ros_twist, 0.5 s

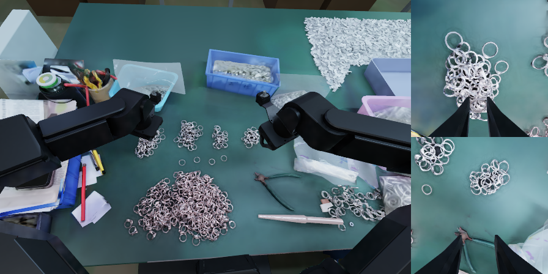R 487 -181 113, 10 4 -99, 41 -91 1, 38. L 560 173 41, 0 0 -100, -41 -91 0, 19. Base. Camera 264 47 583, 46 -9 -88, -9 -99 6

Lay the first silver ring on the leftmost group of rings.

right_twist: {linear: {x: 0.000, y: 0.000, z: 0.000}, angular: {x: 0.00, y: 0.00, z: 0.00}}
right_gripper: {position: 0.038}
left_twist: {linear: {x: 0.006, y: 0.007, z: -0.016}, angular: {x: 0.00, y: -0.01, z: 0.01}}
left_gripper: {position: 0.037}
cmd_vel: {linear: {x: 0.000, y: 0.000}, angular: {z: 0.000}}
